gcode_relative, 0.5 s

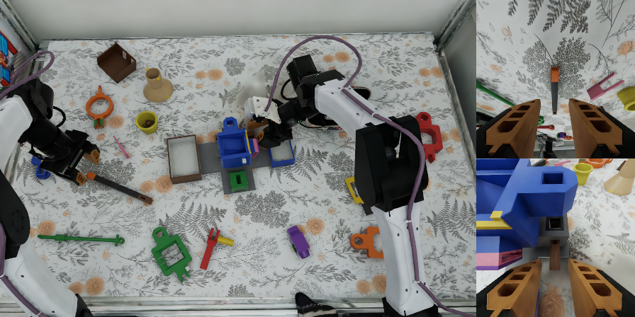R 444 -39 30, -12 76 -64, 99 14 -1, 35. L 341 341 62, -10 -25 -96, 92 -40 0, 36. Camera 5 -2 845, 42 0 -91, -1 -100 -1

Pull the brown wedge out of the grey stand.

T1 G91 G1 X-0.2 Y2.2 Z0.3 A-0.9 B1.0 C0.0 S34.8
T2 G91 G1 X0.4 Y0.1 Z-0.1 A0.0 B-0.1 C0.0 S36.1
